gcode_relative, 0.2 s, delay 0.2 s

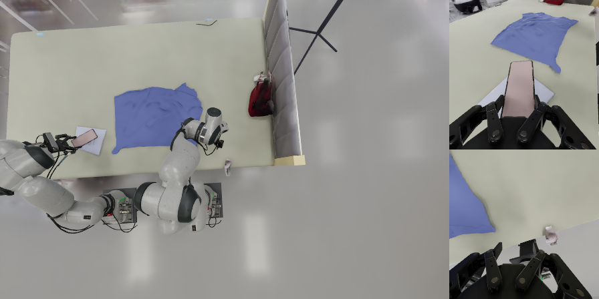R 323 -384 140, -36 12 -93, -40 -91 4, 77. L 414 528 86, 31 -56 -77, -88 -48 -1, 77. Camera 183 -469 1315, 10 0 -100, -6 -100 -1

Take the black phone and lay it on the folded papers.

T1 G91 G1 X-21.2 Y-32.9 Z-10.0 A0.3 B0.5 C3.1 S77.6
T2 G91 G1 X-0.1 Y1.9 Z-12.1 A0.0 B0.0 C0.0 S36.6
